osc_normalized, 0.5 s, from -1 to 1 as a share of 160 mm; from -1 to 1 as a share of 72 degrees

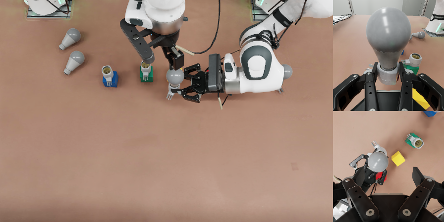R 457 20 331, 0 0 -100, -83 -56 0, 85. L 466 55 155, -6 -95 -30, -100 6 3, 46. Camera 859 22 1042, -31 0 -95, 0 100 1

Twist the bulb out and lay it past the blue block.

[0.000, 0.000, 0.000, 0.000, 0.000, 0.000, -0.93, -0.063, -0.140, 0.039, 0.001, -0.001, 0.005, 0.87]
